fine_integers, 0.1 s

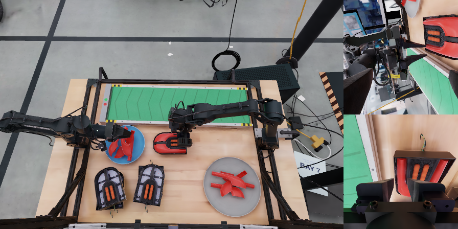R 37 -27 81, 1 33 -95, -100 -2 -2, 26. L -11 194 188, -2 -97 -24, 17 24 -96, 79. Camera -299 3 1034, 41 1 -91, 1 -100 0
3743,-2733,8099,-20542,20172,3257,2625,-1125,19359,18770,2272,23974,-18707,7894

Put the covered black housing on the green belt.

3733,-2854,12105,-20536,20176,3255,6730,-1132,19358,18756,2269,23968,-18705,7976
